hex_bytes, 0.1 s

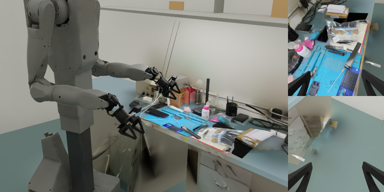R -26 653 1252, 68 62 -40, -41 -13 -90, 89. L 214 645 1787, 75 61 -24, -41 16 -90, 89. Base. Camera 879, 0 34 94, 100 0 0

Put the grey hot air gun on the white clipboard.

80080080080080080002F8008008008008008000308417FC7FE
